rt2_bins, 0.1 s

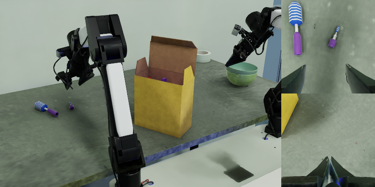R 232 -275 200, 49 42 -77, 65 -76 1, 0. L 503 249 130, 53 4 -85, 18 -98 6, 53. Camera -640 667 592, 78 -49 -38, -53 -85 0

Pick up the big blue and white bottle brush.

0 128 128 128 128 128 128 255 140 140 117 130 128 132 99
